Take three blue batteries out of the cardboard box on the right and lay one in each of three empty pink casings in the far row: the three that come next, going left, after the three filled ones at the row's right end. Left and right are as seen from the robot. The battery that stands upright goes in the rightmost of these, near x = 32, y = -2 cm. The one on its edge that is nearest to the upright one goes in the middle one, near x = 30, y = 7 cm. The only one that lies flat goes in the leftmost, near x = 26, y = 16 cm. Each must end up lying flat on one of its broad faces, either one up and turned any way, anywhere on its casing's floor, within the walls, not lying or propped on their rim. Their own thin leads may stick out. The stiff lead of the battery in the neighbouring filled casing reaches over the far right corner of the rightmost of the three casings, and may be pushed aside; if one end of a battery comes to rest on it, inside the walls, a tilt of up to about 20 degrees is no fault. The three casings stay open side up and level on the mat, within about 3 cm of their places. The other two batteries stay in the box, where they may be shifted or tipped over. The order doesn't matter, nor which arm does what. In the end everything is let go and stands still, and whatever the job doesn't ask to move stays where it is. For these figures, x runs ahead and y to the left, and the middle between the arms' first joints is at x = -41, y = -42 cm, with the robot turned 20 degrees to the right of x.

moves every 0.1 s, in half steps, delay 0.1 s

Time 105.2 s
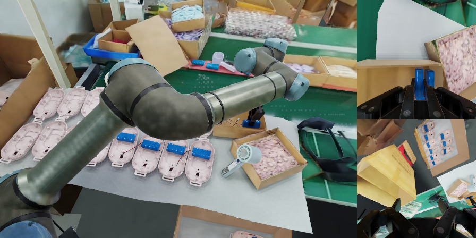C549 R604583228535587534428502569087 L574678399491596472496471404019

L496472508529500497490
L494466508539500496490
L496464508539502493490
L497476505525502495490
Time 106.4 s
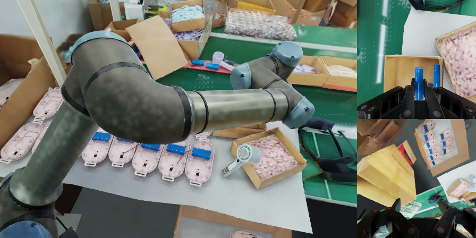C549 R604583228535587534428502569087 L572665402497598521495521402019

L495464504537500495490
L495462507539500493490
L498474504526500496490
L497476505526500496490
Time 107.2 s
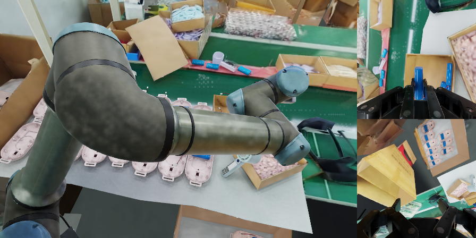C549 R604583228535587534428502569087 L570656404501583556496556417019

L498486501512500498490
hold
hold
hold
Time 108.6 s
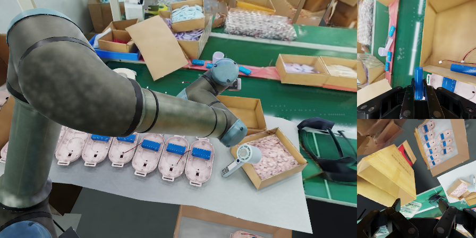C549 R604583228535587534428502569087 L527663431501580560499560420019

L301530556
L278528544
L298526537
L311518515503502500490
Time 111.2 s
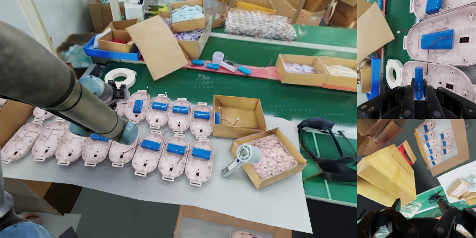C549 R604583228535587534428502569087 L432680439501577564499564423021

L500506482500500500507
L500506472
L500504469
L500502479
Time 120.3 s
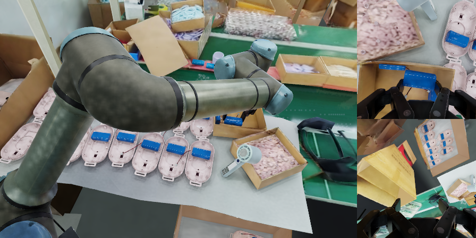C549 R604583228535587534428502569087 L555672400488599497401488494070

L501464507502456499490
L501464507503454497490
L500464506503454497490
L500466506502454499490
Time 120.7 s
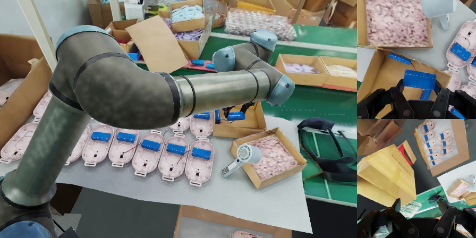C549 R604583228535587534428502569087 L555666401490599495407489466070

L501476504500472500490
L500488503500488500490
hold
hold
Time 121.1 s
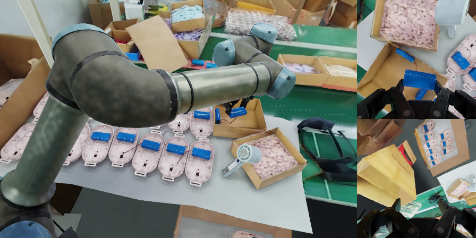C549 R604583228535587534428502569087 L555662401491599494413489451070

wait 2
L482502515502494499490
L433508554502482499490
L359516606502464499490
L281522646502446499490
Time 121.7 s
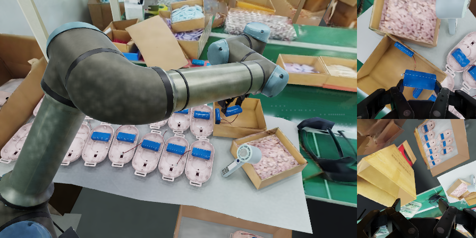C549 R604583228535587534428502569087 L552663404492599494415490448070

L216528659502430499490
L300518601502452499490
L273520587500448497490
L222524577503438497490
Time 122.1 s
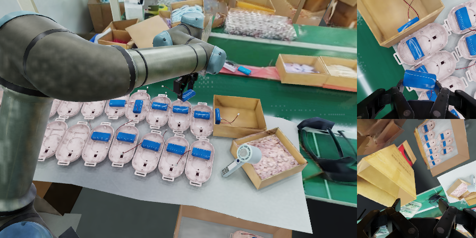C549 R604583228535587534428502569087 L508667430495600492440491421070

L250524567502444499490
L256522536502444499490
L235524515502440499490
L261522508502446499490
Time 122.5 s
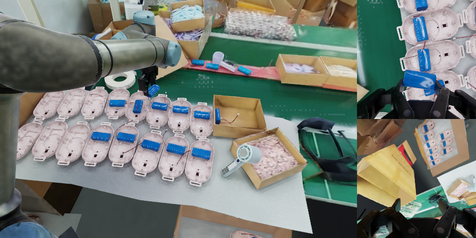C549 R604583228535587534428502569087 L461672440499600493472493404070

L298518487502454499490
L308518474502456499490
L273522461500448500490
L365512470500468500490
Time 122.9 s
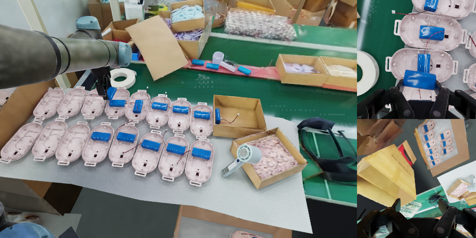C549 R604583228535587534428502569087 L419676438502600494505493400070

L442504484500486500490
L486500496
hold
hold
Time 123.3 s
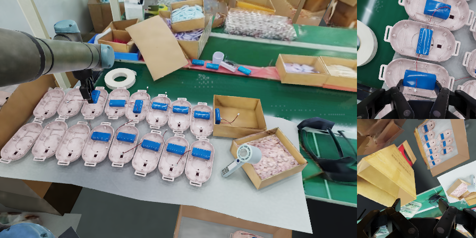C549 R604583228535587534428502569087 L406677435502600494515494401070

hold
L498512501
L496524501501500502490
L493534501501502502490
L489536499
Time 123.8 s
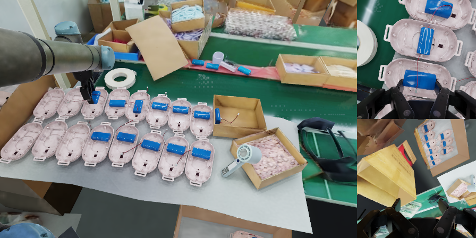C549 R604583228535587534428502569087 L406678435502600494515494401070

L494532500
L496530498
L499522498
L499518498
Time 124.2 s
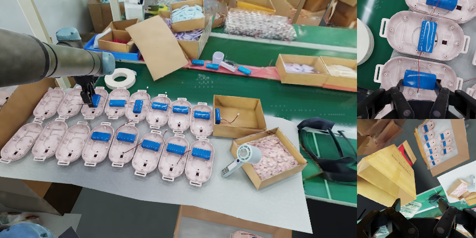C549 R604583228535587534428502569087 L405684436502600495514495401070

L499510498501500502514
L499506498501500502507
L499502498500500500507
hold
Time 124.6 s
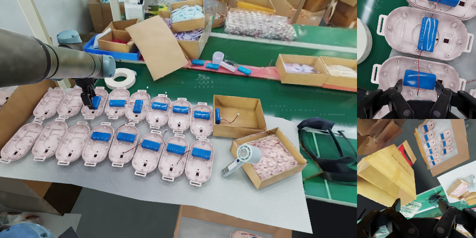C549 R604583228535587534428502569087 L405686435501600495514495401078

L502486499
L500476500
L500466500
L500466503
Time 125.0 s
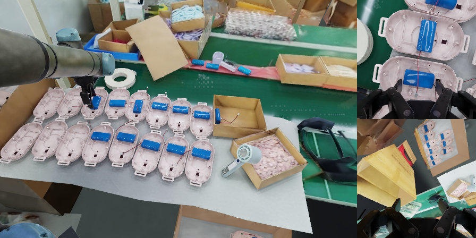C549 R604583228535587534428502569087 L405683435502600495514495401077

L500466500501500502510
L501466502501500502510
L500466500500500500509
L500466500
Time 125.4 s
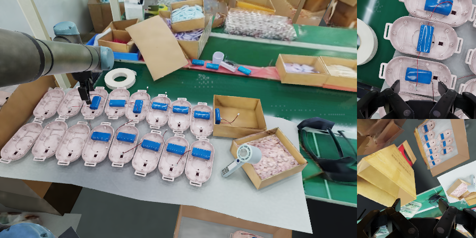C549 R604583228535587534428502569087 L405678435501600496514495401086

L500464500
L500464500
L500466500
L500468503
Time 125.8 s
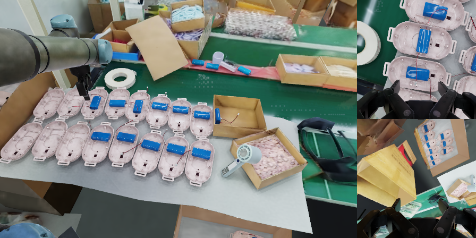C549 R604583228535587534428502569087 L405671435502600495514495401087

L500480503
L500490503
hold
hold
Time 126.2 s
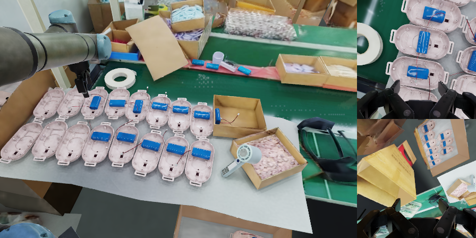C549 R604583228535587534428502569087 L405668435502600495514495401087

hold
hold
hold
hold
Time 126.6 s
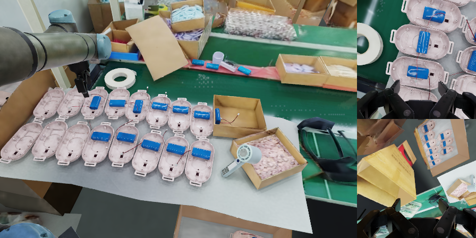C549 R604583228535587534428502569087 L405668435502600495514495401087

hold
hold
hold
hold
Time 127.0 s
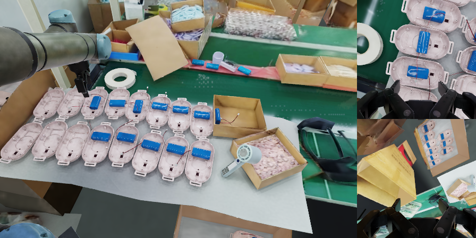C549 R604583228535587534428502569087 L405668436502600495514495401087

hold
hold
hold
hold
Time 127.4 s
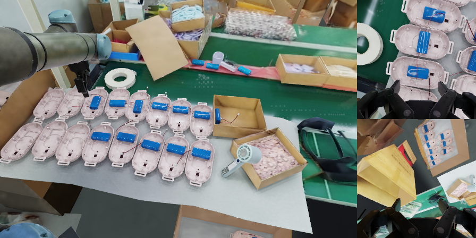C549 R604583228535587534428502569087 L405668436502600495514495401087

done
